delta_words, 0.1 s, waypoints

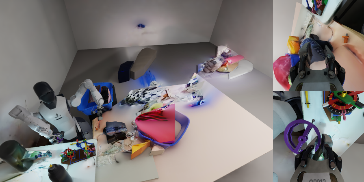R -879 1375 822, 10 99 4, 26 1 -97, 10. L -498 1445 1195, 3 57 -82, -66 62 41, 41. Camera 1658, 0 62 78, 100 0 0

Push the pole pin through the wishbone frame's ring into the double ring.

R right 0 tipaway 0 close 10 L right 9 down 3 away 12 tipaway 10 ccw 23 tipleft 19 open 1
